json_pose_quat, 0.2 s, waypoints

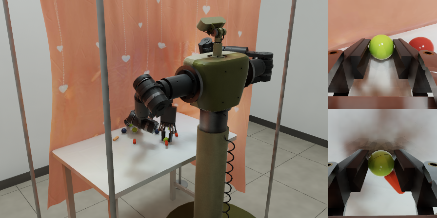R 354 -3 27, -9 15 -98, -94 -34 4, 33. L 689 26 25, 74 -20 -64, -26 -96 -1, 30. Camera -988 1149 863, 72 -60 -34, -64 -77 0
{"right": {"position": [0.354, -0.003, 0.027], "rotation": [0.035, -0.815, 0.573, 0.081], "gripper": 0.033}, "left": {"position": [0.689, 0.026, 0.025], "rotation": [0.053, 0.899, -0.122, 0.418], "gripper": 0.030}}

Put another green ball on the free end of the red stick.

{"right": {"position": [0.349, -0.001, 0.025], "rotation": [0.038, -0.817, 0.569, 0.086], "gripper": 0.025}, "left": {"position": [0.682, 0.029, 0.034], "gripper": 0.026}}
